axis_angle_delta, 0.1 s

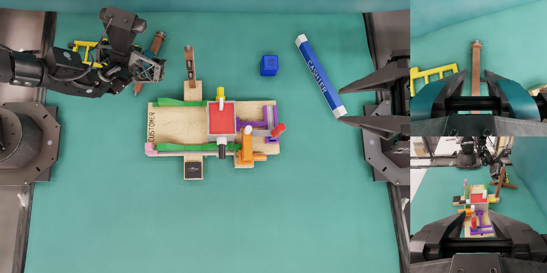R 16 -215 248, 8 93 -37, 100 -8 1, 36. L 218 160 55, 69 -25 -68, -34 -94 0, 29. Camera -130 10 673, 22 0 -98, 0 -100 0

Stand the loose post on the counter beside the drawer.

right position: 0.0 0.0 0.0; rotation: 0.59 0.48 -0.65 0.1; gripper: 3.7
left position: 0.1 0.0 -0.2; rotation: 0.71 0.07 -0.70 0.3; gripper: 3.0
